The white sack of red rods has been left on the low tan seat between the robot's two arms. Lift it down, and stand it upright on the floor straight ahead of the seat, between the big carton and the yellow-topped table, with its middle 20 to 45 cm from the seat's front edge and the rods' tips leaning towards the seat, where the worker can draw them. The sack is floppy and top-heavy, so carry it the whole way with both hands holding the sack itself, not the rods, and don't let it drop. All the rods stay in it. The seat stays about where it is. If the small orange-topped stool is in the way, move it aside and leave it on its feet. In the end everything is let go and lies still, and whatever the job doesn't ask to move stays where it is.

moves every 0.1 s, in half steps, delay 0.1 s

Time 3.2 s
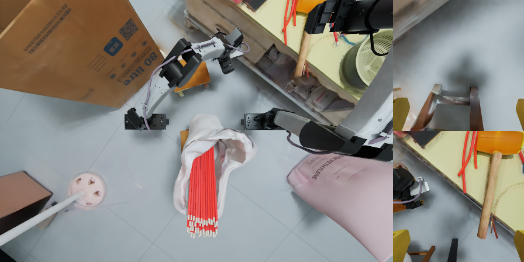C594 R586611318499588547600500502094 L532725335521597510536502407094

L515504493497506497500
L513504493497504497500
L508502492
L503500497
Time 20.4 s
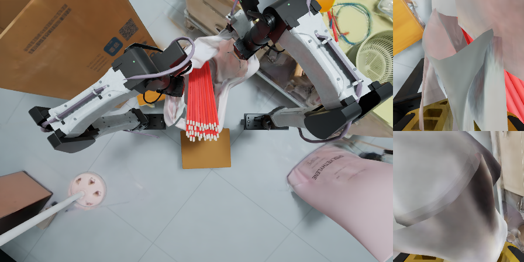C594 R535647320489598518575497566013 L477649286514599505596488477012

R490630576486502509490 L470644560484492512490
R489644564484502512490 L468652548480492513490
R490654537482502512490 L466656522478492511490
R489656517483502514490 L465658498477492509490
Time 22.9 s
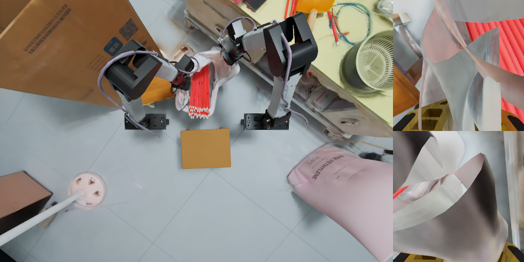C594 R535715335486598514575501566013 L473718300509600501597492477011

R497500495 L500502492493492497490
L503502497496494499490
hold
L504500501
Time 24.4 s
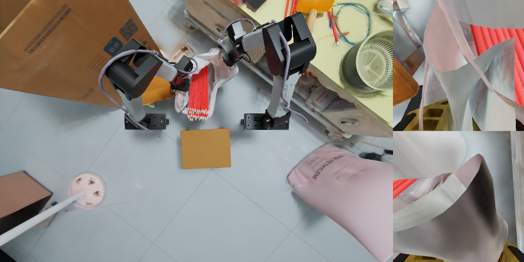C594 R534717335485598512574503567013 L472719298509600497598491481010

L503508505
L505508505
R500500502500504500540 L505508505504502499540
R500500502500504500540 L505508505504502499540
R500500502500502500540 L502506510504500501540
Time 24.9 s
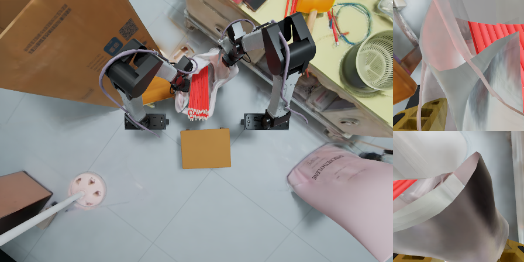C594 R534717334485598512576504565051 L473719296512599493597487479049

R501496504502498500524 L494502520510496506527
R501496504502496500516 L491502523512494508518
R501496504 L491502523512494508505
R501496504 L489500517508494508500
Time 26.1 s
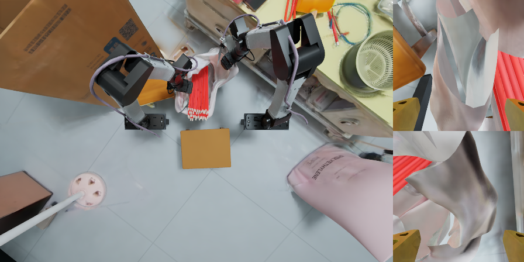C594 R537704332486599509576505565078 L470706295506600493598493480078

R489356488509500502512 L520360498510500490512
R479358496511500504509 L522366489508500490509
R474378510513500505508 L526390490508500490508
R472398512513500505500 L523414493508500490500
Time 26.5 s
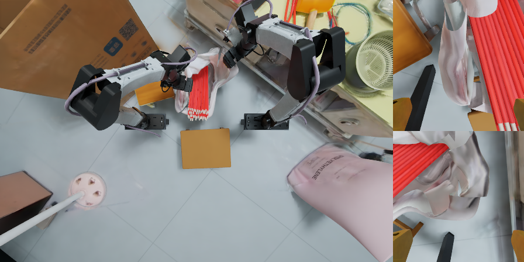C594 R537684328486599508575505565091 L471685292507600495598492480092

R479436509511502504500 L516448499507498492500
R483460506509502502500 L510470500505498495500
R485470507509502502500 L509480502503500495500
R487472507509502502500 L507482503
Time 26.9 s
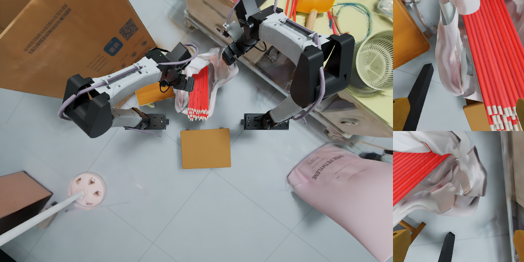C594 R536679328486599508576505565093 L472681292507600496598492480094

R488472509509500502500 L509482504503500495500
R488472509509500502500 L507484503503500495500
R490474508509500502500 L507486503503500495500
R495482505 L504490501
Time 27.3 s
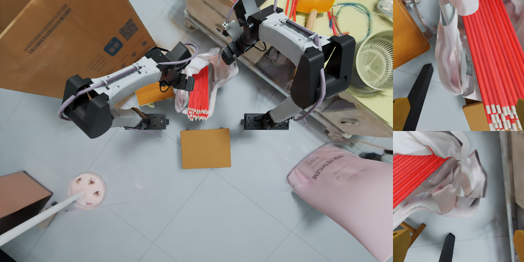C594 R535677328485598510575505565093 L473680292508600497598491481094

R498492502 L504494499
hold
hold
hold
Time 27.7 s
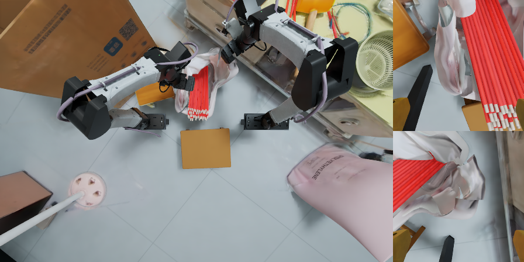C594 R535676329485598513576503565093 L473679292509600498598491480094

hold
hold
hold
hold
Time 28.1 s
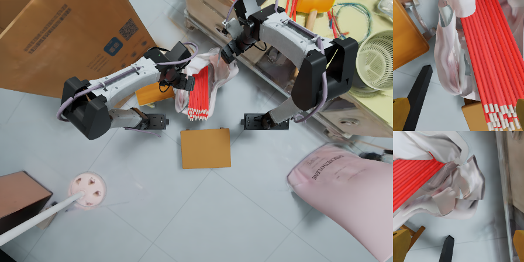C594 R535676329485598513576503565093 L473679292509600498598491480094

hold
hold
hold
hold
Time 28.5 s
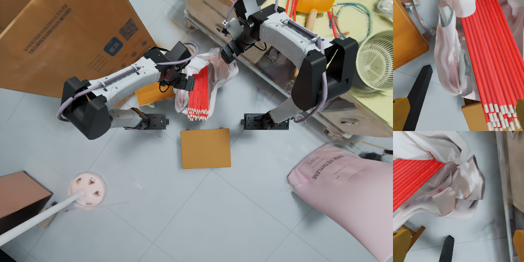C594 R535676329485598513576503565093 L473679292509600498598491480094

hold
hold
hold
hold
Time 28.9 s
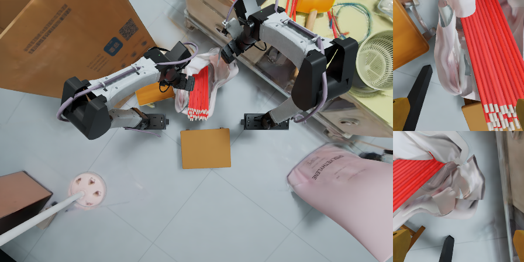C594 R535676329485598513576503565093 L473679292509600498598491480094

done
